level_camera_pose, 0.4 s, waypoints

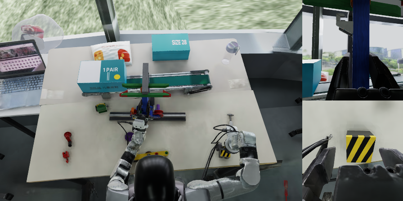R 331 1015 237, -1 100 1, 99 1 -12, 69. L -41 869 424, 17 -51 84, 98 -1 -20, 24. Camera 1063, -1 90 45, 100 2 0
R583754309499600501599501488069 L490717356517449584598499480024

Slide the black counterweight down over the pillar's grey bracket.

R584754308500600499599500485070 L495717356530449580593499465000
